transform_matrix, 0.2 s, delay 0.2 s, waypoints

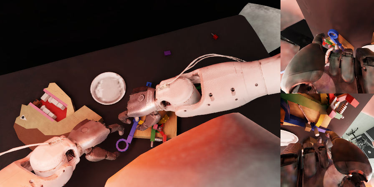R 356 17 83, -15 24 -96, -79 -61 -3, 23, tips -51 -77 196, -48 -107 196, -28 -77 96, -8 -81 89, 9 -88 81. L 318 90 81, -23 -42 -88, 87 -50 1, 53, tips -60 61 197, -57 125 198, -29 79 95, -10 81 92, 9 87 82. Camera 186 62 801, 34 -14 -93, -37 -93 0
right matrix: 0.597 -0.789 -0.147 0.356 -0.752 -0.614 0.239 0.017 -0.279 -0.032 -0.960 0.083; gripper: 0.023; thumb: -0.051 -0.077 0.196; index: -0.048 -0.107 0.196; middle: -0.028 -0.077 0.096; ring: -0.008 -0.081 0.089; little: 0.009 -0.088 0.081
left matrix: 0.440 0.869 -0.227 0.318 0.762 -0.495 -0.417 0.090 -0.475 0.011 -0.880 0.081; gripper: 0.053; thumb: -0.060 0.061 0.197; index: -0.057 0.125 0.198; middle: -0.029 0.079 0.095; ring: -0.010 0.081 0.092; little: 0.009 0.087 0.082

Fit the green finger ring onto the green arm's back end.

right matrix: 0.591 -0.794 -0.142 0.358 -0.760 -0.608 0.231 0.011 -0.270 -0.029 -0.962 0.080; gripper: 0.026; thumb: -0.051 -0.078 0.196; index: -0.048 -0.106 0.196
left matrix: 0.436 0.871 -0.226 0.318 0.764 -0.491 -0.418 0.091 -0.475 0.010 -0.880 0.081; gripper: 0.055; thumb: -0.060 0.062 0.197
